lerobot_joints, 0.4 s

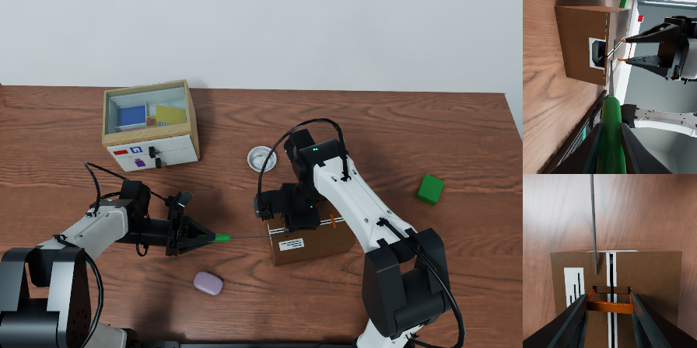R joints 22 105 82 -71 -19 -79, 281 -83 123, -18 28 -94, 97 19 -13, 37. L joints 0 96 46 -45 76 -2, 241 90 137, -1 -96 -26, 13 -26 96, 16. Camera 18 -35 879, 46 1 -89, 2 -100 -1
{"right_j1.pos": 22.0, "right_j2.pos": 105.2, "right_j3.pos": 82.4, "right_j4.pos": -71.1, "right_j5.pos": -19.1, "right_j6.pos": -79.1, "right_grip.pos": 41, "left_j1.pos": -0.4, "left_j2.pos": 95.8, "left_j3.pos": 45.7, "left_j4.pos": -45.2, "left_j5.pos": 75.8, "left_j6.pos": -2.2, "left_grip.pos": 17}

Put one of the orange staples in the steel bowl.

{"right_j1.pos": 21.7, "right_j2.pos": 104.4, "right_j3.pos": 83.3, "right_j4.pos": -71.7, "right_j5.pos": -20.0, "right_j6.pos": -79.4, "right_grip.pos": 0, "left_j1.pos": -0.6, "left_j2.pos": 96.1, "left_j3.pos": 46.0, "left_j4.pos": -45.2, "left_j5.pos": 75.0, "left_j6.pos": -3.3, "left_grip.pos": 0}
